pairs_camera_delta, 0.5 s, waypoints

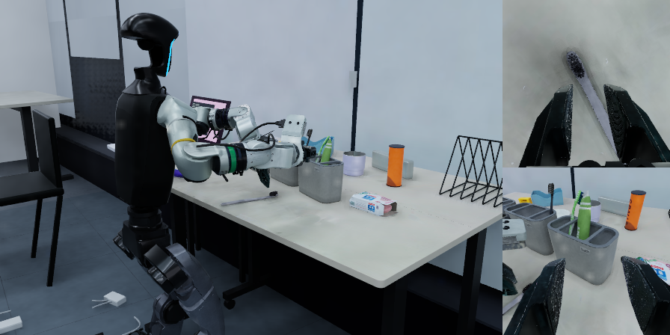R 137 -41 1183, 44 -9 89, 89 13 -43, 44. L 47 44 1349, 35 90 25, -1 28 -96, 23. Camera 450, -1 -96 -27

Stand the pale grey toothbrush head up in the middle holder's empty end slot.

R: position x=-1 y=-1 z=+1 rotation rx=-0.2 ry=-0.2 rz=+0.1 grip=+1 | L: position x=+14 y=-2 z=-7 rotation rx=-0.7 ry=-15.5 rz=-3.7 grip=+11
